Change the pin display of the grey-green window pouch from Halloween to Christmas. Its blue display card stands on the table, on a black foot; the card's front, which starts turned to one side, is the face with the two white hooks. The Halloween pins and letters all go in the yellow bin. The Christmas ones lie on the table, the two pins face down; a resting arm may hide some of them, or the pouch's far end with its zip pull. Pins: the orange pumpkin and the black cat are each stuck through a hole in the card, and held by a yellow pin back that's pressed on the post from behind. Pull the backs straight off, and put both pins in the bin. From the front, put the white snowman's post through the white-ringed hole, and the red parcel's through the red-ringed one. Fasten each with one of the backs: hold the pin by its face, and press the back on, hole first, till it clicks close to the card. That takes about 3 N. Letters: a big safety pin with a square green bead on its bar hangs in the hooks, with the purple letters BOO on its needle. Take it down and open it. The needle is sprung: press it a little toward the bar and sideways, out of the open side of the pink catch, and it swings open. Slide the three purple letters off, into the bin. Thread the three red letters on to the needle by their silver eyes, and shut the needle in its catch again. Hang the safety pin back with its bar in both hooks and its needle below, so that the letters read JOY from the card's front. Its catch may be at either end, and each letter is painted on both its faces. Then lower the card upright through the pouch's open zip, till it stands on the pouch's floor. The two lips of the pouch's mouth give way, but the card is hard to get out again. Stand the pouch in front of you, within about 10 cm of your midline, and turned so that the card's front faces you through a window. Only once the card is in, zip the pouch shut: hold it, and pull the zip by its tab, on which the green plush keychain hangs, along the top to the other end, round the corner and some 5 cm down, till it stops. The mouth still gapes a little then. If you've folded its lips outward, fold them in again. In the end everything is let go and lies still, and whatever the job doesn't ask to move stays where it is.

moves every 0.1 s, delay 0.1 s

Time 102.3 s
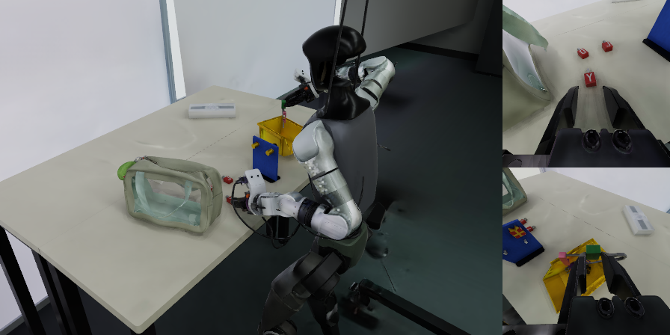C531 R528648609413550501499497600020e597608577 L491684514445545570582516554035e553656454

R492477473484488498490 L488515515
R489486465488484498490 L494513508
R490494469493486498490 L498508503
R489495466494485498490 L498505502
R487493463494484498490 L499504500
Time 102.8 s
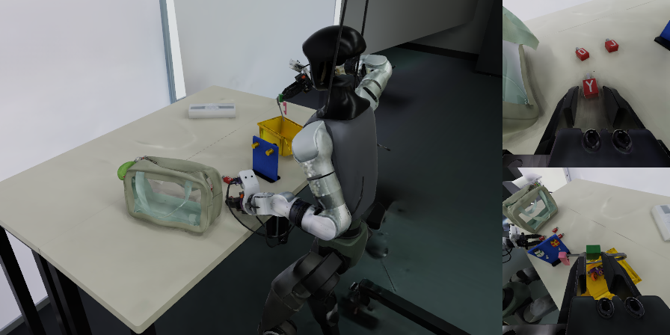C531 R525640599417551477482516597020e595607578 L487687519445545570582516555035e549660459

R488493467495486498490 L500504499
R489494467494485497490 L500504499499500499474
R489493464494483497490 L500504499499500499474
R490494468494486498490 L500503499499500499485
R491494468495486498490 L504488502500505499490
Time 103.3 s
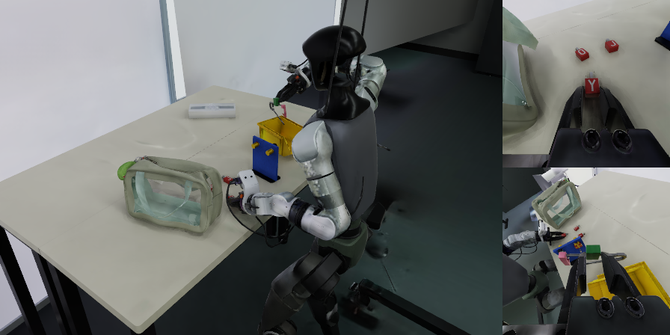C531 R521638584427551454462525589020e591609580 L487688519445545570582515555020e548660459

R489493465494485498490 L508474506501510498490
R489493467495485499490 L508468507502512499490
R490493466495484498490 L509469509504514500490
R489492463494483498490 L512477508504516499490
R490493468495485498490 L510482506504514499490
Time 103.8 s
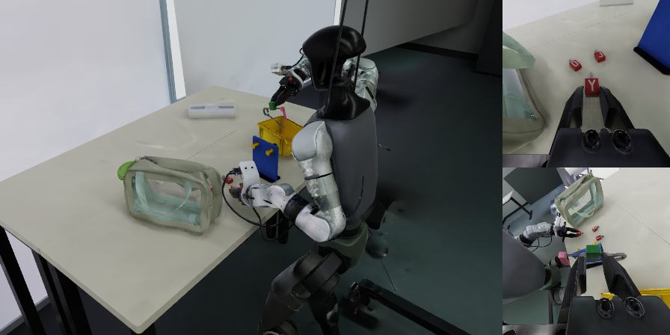C531 R517635571440549436445533577020e585611582 L490680521457547577590513542020e545660456

R492495468495486497490 L510483506504514499490
R491494465494484497490 L512483507505516499490
R491494467494485498490 L510485506504514500490
R495496482497492499490 L512483507505516500490
R498498495 L514482507505518499490
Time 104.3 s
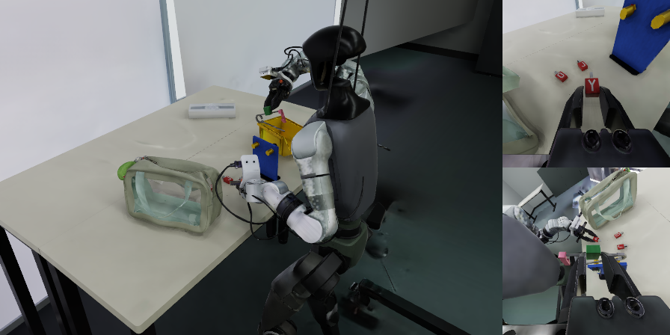C531 R514633557458545421432541560020e576613584 L495675523476544586597508522020e539659453

R499498497 L516480508505521499490
R499497497 L516480507505522498490
R499497497 L517480507505522498490
R499497497 L518480507505522498490
R499497497 L520479507505522498490
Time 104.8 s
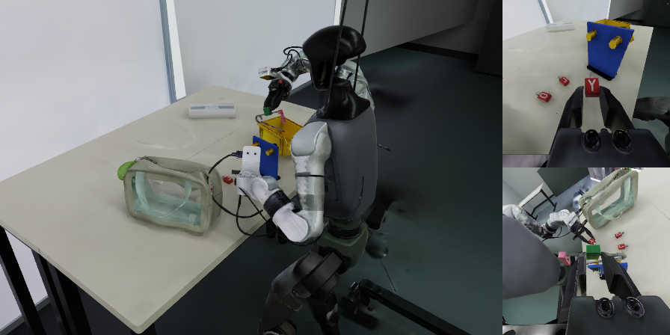C531 R514633556458545421432541560020e575613584 L502668527506539592600505491020e530658453

R500498497 L521478507505522498490
R500499498 L525475509505522497490
L528473510505522497490
L531471510504520497490
L532471509504518498490
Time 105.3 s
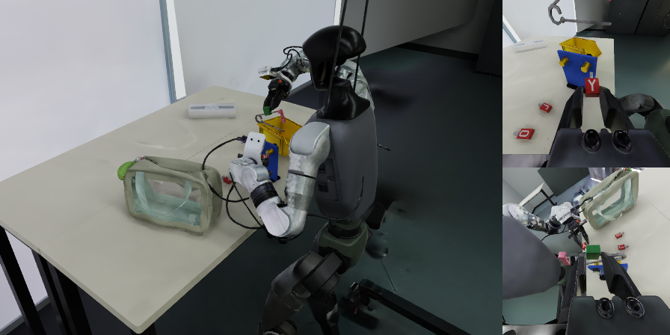C531 R513633556458545421431541560020e575612584 L512658532537532587592503460020e520657456

L529474508503515498490e476495514
L518483505502509499490e483494507
L514486504501507499490
L514485504502506499490
L514484505502506500490
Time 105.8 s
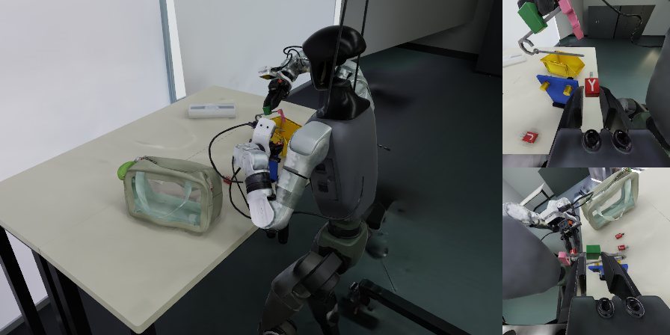C531 R513632556458545421431541560020e575612584 L522650535552529580583502445020e512656461

L512487504502505500490
L509489504502505500490
L507490503502504500490
L506490503502503500490
L506491502502503500490e491494504
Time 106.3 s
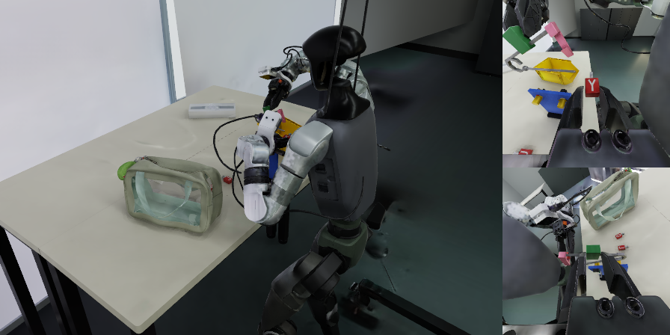C531 R513632556458545421431541560020e575612584 L527646537558528576579502439020e509656466

L506491503502503500490e490494504
L506491502502503500490
L503492502
L500495501
L499496501
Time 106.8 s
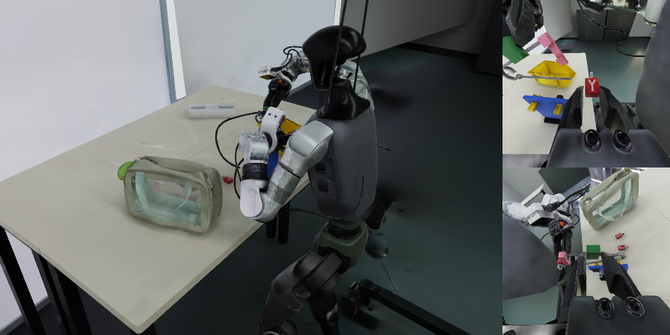C531 R513632556458545421431541560020e575612584 L529644537561527575577501437020e506655468

L499495502
L499495502
L498495501
L498497501
L498498501
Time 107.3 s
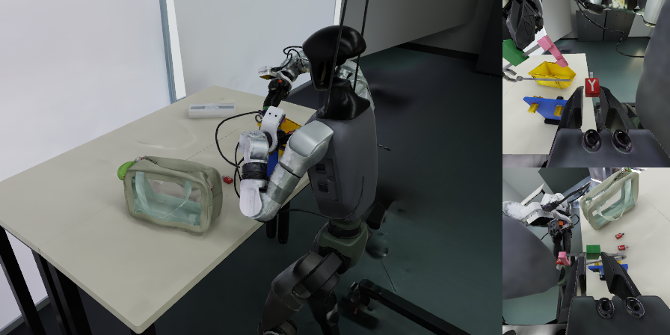C531 R513632556458545421431541560020e575612584 L529643537561527575577502436020e506654468

hold
hold
hold
hold
L498502501499501501490
L496503502
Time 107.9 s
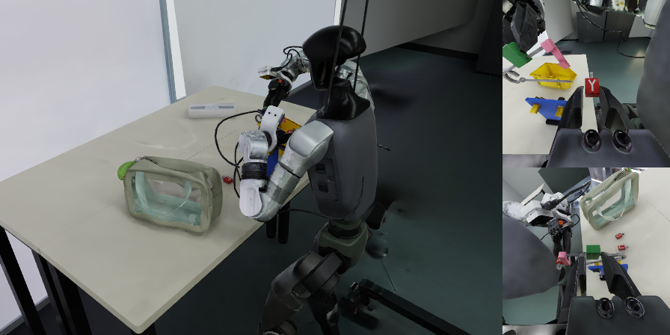C531 R513632556458545421431541560020e575613584 L529643538561526575577503436020e506654468

L495505503499502502490
L495506503499502501490
L494506504498502501490
L494505504498502501490
L494505504498502502490
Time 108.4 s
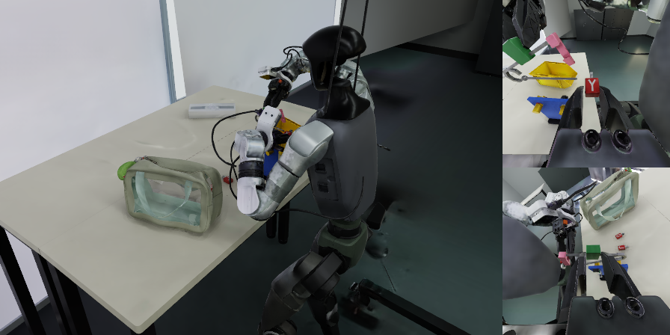C531 R513632556458545421431541560020e575613584 L527644539562528573575503434020e504653469

L495506503498502502490
L497504502
L499502501
L497501502e496496498
L495501504e496495499
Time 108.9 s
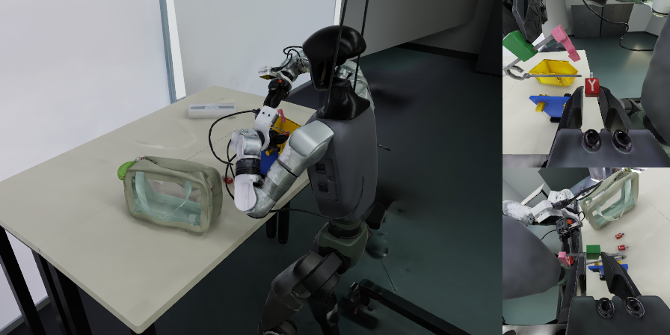C531 R513632556458545421431541560020e575613584 L525646540563531571574503433020e503652470

L496500503
L497499504
L496500504
L497500504
L496500504
